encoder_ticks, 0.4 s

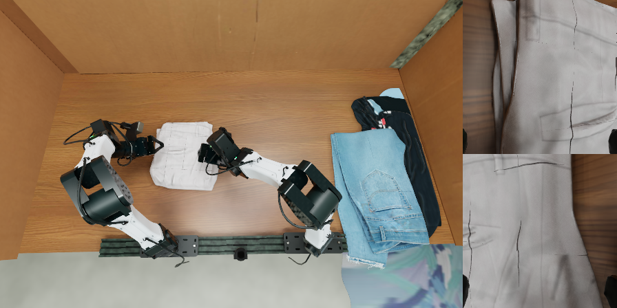R joints 47 113 66 -6 -5 55, 326 106 55, 37 50 -79, -2 -84 -54, 88. L joints 29 111 69 -43 37 22, 362 331 59, 36 -50 -79, -2 -85 52, 88. Camera 11 27 912, 35 0 -94, -2 -100 -1
2580,3333,2803,1982,1991,2678,88,2376,3315,2837,1560,2469,2300,88

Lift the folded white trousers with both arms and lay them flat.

2583,3363,2758,2042,2021,2698,88,2377,3357,2807,1601,2470,2329,88
